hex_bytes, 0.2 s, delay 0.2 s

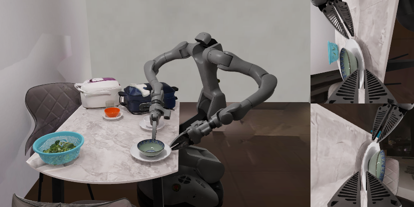R -9 770 1503, -8 53 -84, -5 -85 -53, 15. L 98 767 1387, -84 53 -7, 53 85 4, 15. Camera 810, 0 34 94, 100 0 0

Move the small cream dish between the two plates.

7FC80D7E3800800800DD28037F67E5800800800DCE
